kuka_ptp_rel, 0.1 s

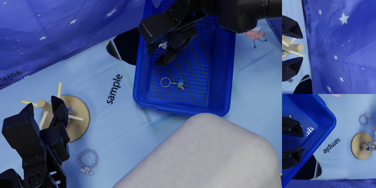R joints -85 -57 101 -115 -34 36 46, 392 -130 134, -5 41 -91, 99 13 1, 26. L joints -2 65 -20 -156 97 30 74, 371 166 268, 78 -10 -61, -13 -99 0, 44. Camera 158 26 1012, 18 -9 -98, -44 -90 0

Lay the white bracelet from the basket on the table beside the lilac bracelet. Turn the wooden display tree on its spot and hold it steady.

R: PTP_REL {A1 1.00, A2 -0.19, A3 -1.05, A4 1.09, A5 0.92, A6 -0.53, A7 0.99}
R: GRIP(26.1)
L: PTP_REL {A1 -0.01, A2 -0.01, A3 -0.02, A4 0.00, A5 0.00, A6 0.06, A7 0.03}
